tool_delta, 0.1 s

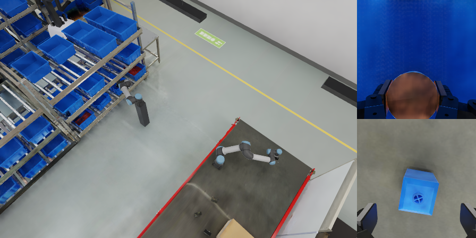R 1448 3297 1143, 0 100 0, 90 0 -44, 85. L -1190 3810 2862, -14 98 11, 61 0 79, 44. Camera 3416, 1 88 48, 100 -1 0

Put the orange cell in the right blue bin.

R500500500500500500499 L500500497500500500460
